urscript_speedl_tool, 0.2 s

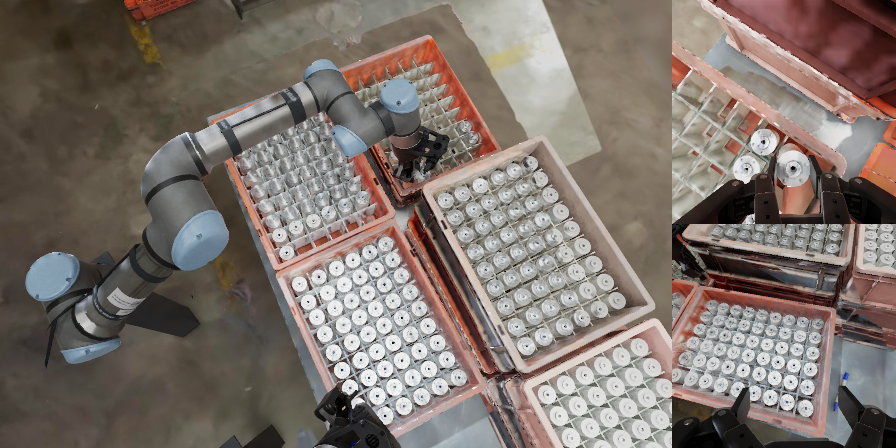R 60 845 -66, 39 85 34, 63 2 -77, 88. L 201 1130 498, 24 96 -14, -50 0 -86, 35. Camera 1265, 0 95 30, 100 0 0

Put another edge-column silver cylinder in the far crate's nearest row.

speedl(in_tool([0.000, 0.000, 0.000, 0.00, 0.00, 0.00]), a=5) # right
rq_move(0) # right
speedl(in_tool([-0.008, 0.000, 0.024, 0.00, 0.00, 0.00]), a=5) # left
rq_move(255) # left
